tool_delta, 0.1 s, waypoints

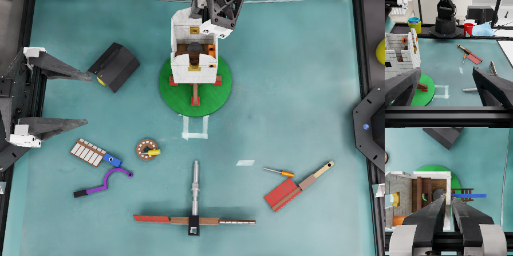R -7 548 335, -50 87 0, 0 0 100, 5. L -185 514 161, 99 15 -2, -2 -3 -100, 67. Camera 786, -2 98 22, 100 2 0

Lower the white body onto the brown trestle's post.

R498500502499499500495 L500500500500500500500
